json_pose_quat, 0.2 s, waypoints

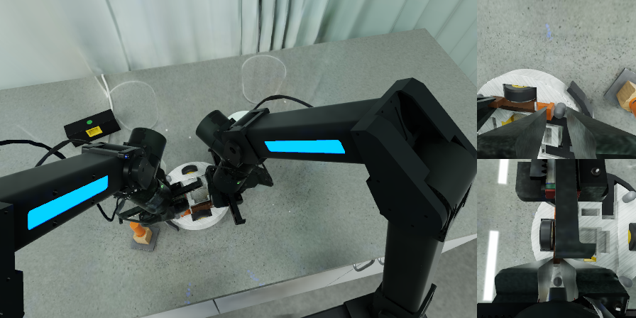R 296 -10 97, -1 34 -94, 100 6 1, 8. L 291 73 95, 1 -25 -97, -5 97 -25, 21. Camera 28 15 713, 50 -15 -85, -26 -96 1
{"right": {"position": [0.296, -0.010, 0.097], "rotation": [0.122, -0.674, -0.718, -0.120], "gripper": 0.008}, "left": {"position": [0.291, 0.073, 0.095], "rotation": [0.001, 0.028, -0.992, 0.126], "gripper": 0.021}}

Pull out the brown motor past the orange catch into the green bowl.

{"right": {"position": [0.295, -0.010, 0.110], "rotation": [0.124, -0.673, -0.719, -0.121], "gripper": 0.000}, "left": {"rotation": [0.000, 0.027, -0.992, 0.127], "gripper": 0.018}}
